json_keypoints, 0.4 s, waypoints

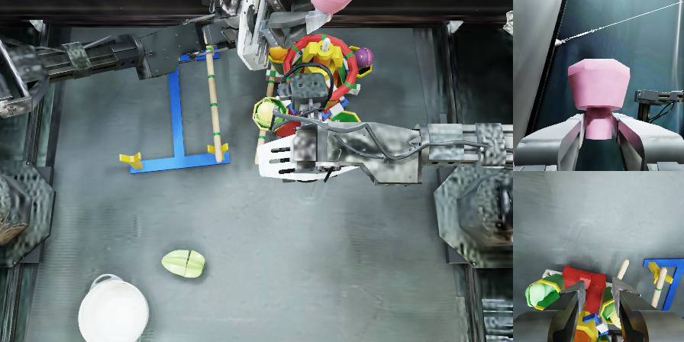R 44 -96 195, 18 2 -98, -11 99 0, 25. L 228 -114 354, -6 -86 50, -97 16 16, 24. Camera -151 -21 908, 26 0 -97, 0 -100 0
{"right": {"points": [23.3, -99.3, 313.1, 46.9, -118.8, 194.9, 42.1, -74.0, 195.1]}, "left": {"points": [235.5, -9.8, 293.9, 206.6, -109.9, 357.3, 249.1, -117.1, 350.2]}}

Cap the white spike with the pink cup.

{"right": {"points": [23.0, -99.8, 311.7, 46.7, -119.5, 193.7, 41.9, -75.3, 193.7]}, "left": {"points": [228.8, -26.2, 279.1, 209.8, -124.2, 346.5, 229.7, -126.3, 346.0]}}
